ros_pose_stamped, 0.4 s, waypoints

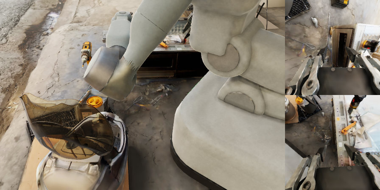R 242 -268 291, 37 29 -88, 62 -79 0, 59. L 417 -7 204, 33 -42 -85, 53 -66 53, 59. Camera -210 729 795, 45 -62 -65, -81 -58 0
right_pose: {position: {x: 0.2423, y: -0.2685, z: 0.2909}, orientation: {x: -0.917, y: -0.317, z: -0.228, w: 0.078}}
right_gripper: {position: 0.0593}
left_pose: {position: {x: 0.4166, y: -0.0067, z: 0.2036}, orientation: {x: 0.907, y: 0.317, z: 0.088, w: 0.263}}
left_gripper: {position: 0.0587}

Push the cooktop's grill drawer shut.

finished: true
